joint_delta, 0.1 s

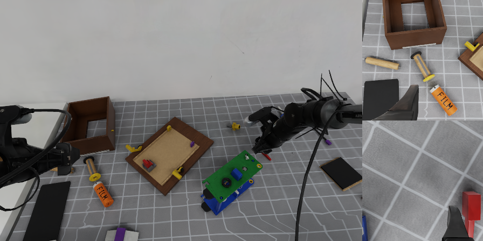R joints 11 112 -61 8 27 -26, 383 -212 33, 24 11 -97, 51 -86 3, 32. L joints -1 48 -44 1 53 -6, 223 305 259, 62 -1 -78, 3 -100 3, 86. Camera 11 38 597, 66 2 -75, 0 -100 -3

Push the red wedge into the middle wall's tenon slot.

R501512498502479489499 L500500500500500500501
